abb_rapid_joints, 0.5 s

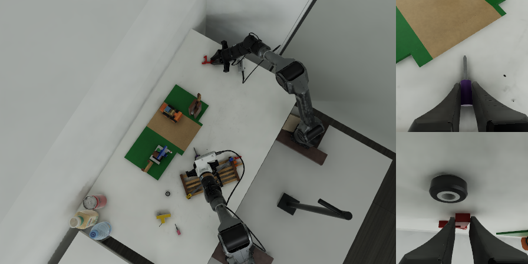R joints -26 133 -91 61 45 77, 516 -404 20, 58 40 -71, -56 83 1, 15. L joints -38 110 -47 11 -14 -11, 349 27 16, 55 -44 -71, -63 -77 -1, 12. Camera 291 131 1440, 8 -14 -99, -86 -50 0
T_ROB_R: MoveAbsJ [-26.2,133.3,-90.7,60.7,45.3,77.0], vmax, fine, tool0;
T_ROB_R: g_MoveTo 15.3;
T_ROB_L: MoveAbsJ [-37.7,110.3,-47.1,11.0,-14.2,-11.1], vmax, fine, tool0;
T_ROB_L: g_MoveTo 12.1;

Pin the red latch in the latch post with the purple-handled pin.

T_ROB_R: MoveAbsJ [-25.2,129.5,-91.9,55.3,48.3,82.0], vmax, fine, tool0;
T_ROB_R: g_MoveTo 0.0;
T_ROB_L: MoveAbsJ [-38.4,108.2,-48.6,14.3,-12.3,-19.1], vmax, fine, tool0;
T_ROB_L: g_MoveTo 0.0;
